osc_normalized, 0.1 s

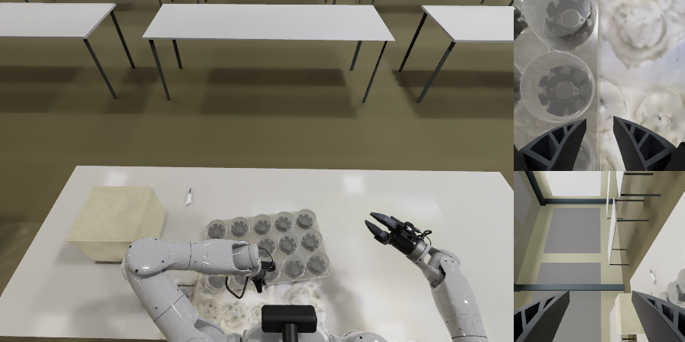R 406 -330 402, 69 73 0, 0 0 -100, 56. L 275 51 134, 3 -26 -97, -99 -16 1, 35. Camera -44 69 1248, 62 1 -78, 2 -100 0

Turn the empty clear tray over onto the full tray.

[0.000, 0.000, 0.000, 0.000, 0.000, 0.000, -0.40, 0.000, 0.003, 0.007, 0.000, 0.000, 0.000, 0.11]
